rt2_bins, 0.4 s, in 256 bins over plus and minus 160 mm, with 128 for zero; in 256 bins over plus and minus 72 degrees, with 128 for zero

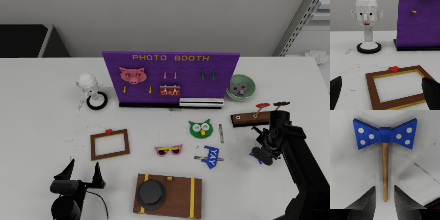R 343 -407 27, 23 -25 -94, 74 68 0, 22. L 241 299 99, 99 -4 -11, -4 -100 2, 88. Camera 5 0 908, 49 1 -87, 1 -100 -1

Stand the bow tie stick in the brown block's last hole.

0 131 126 121 128 128 128 188 128 128 128 128 128 128 0
